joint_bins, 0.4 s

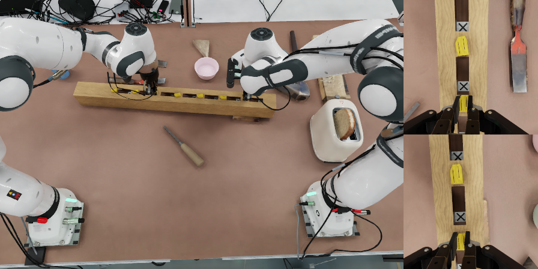R joints 30 11 4 -133 -1 143 -48, 429 -238 116, 0 -1 -100, 99 -12 0, 16. L joints -25 24 -14 -117 8 140 -127, 475 159 104, 1 0 -100, 99 -12 1, 16. Camera -200 -24 1073, 43 -2 -90, -3 -100 1

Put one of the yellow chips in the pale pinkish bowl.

124 124 127 141 129 111 122 1 126 127 127 141 126 124 123 1
